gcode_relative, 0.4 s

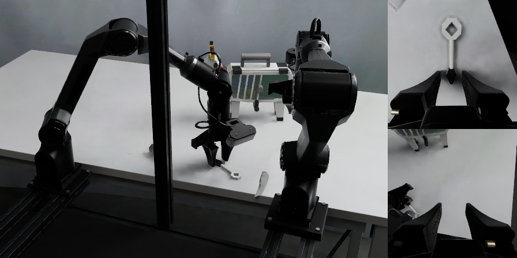R 187 -270 183, 47 6 -88, 13 -99 0, 44. L 166 -73 19, -1 2 -100, -78 62 2, 37. Camera -943 -322 740, 84 24 -49, 27 -96 0

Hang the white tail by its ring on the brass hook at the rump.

T1 G91 G1 X0.0 Y0.0 Z0.0 A0.0 B0.0 C0.0 S43.1
T2 G91 G1 X0.1 Y0.9 Z0.1 A0.0 B0.0 C0.0 S37.7
